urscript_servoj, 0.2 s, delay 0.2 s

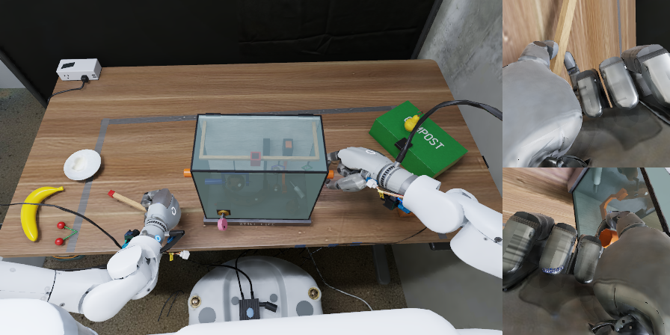R joints -108 -70 28 -140 -1 -15 11, 395 -170 182, 3 42 -91, -100 8 0, 0, tips -53 -160 223, -54 -164 223, -28 -145 132, -7 -147 129, 13 -153 122. L joints -25 71 154 -132 108 49 -51, 396 287 47, 44 74 -51, 87 -48 6, 9, tips -62 157 214, -63 176 216, -33 152 123, -12 153 120, 8 160 113. Camera 33 31 868, 51 -3 -86, -7 -100 0
servoj([-1.8858, -1.2236, 0.4928, -2.4521, -0.0147, -0.2645, 0.1870]) # right
rq_move(255) # right
set_thumb([-0.053, -0.160, 0.223]) # right
set_index([-0.054, -0.164, 0.223]) # right
set_middle([-0.028, -0.145, 0.132]) # right
set_ring([-0.007, -0.147, 0.129]) # right
set_little([0.013, -0.153, 0.122]) # right
servoj([-0.4390, 1.2329, 2.6885, -2.3021, 1.8796, 0.8597, -0.8928]) # left
rq_move(231) # left
set_thumb([-0.062, 0.157, 0.214]) # left
set_index([-0.063, 0.176, 0.216]) # left
set_middle([-0.033, 0.152, 0.123]) # left
set_ring([-0.012, 0.153, 0.120]) # left
set_little([0.008, 0.160, 0.113]) # left

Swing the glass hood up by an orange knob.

servoj([-1.9204, -1.1849, 0.5343, -2.4996, -0.0414, -0.2783, 0.2043]) # right
rq_move(255) # left
